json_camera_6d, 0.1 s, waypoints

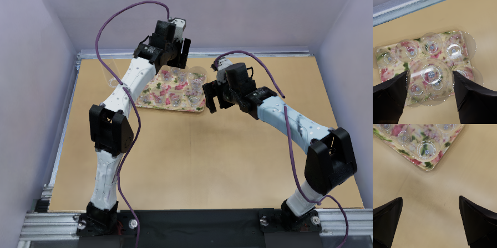R 111 -92 970, -40 -24 88, 86 -43 27, 82. L -40 -243 1007, 26 -34 90, 95 28 -17, 62. Camera 972, -1 -49 -87
{"right": {"position": [0.111, -0.092, 0.970], "rotation": [-0.310, -0.871, -0.381, 0.863, -0.426, 0.271], "gripper": 0.082}, "left": {"position": [-0.040, -0.243, 1.007], "rotation": [0.196, -0.899, -0.391, 0.945, 0.279, -0.169], "gripper": 0.062}}

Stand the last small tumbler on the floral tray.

{"right": {"position": [0.119, -0.092, 0.963], "rotation": [-0.317, -0.867, -0.384, 0.869, -0.427, 0.248], "gripper": 0.083}, "left": {"position": [-0.049, -0.249, 1.015], "rotation": [0.169, -0.910, -0.378, 0.958, 0.242, -0.153], "gripper": 0.055}}
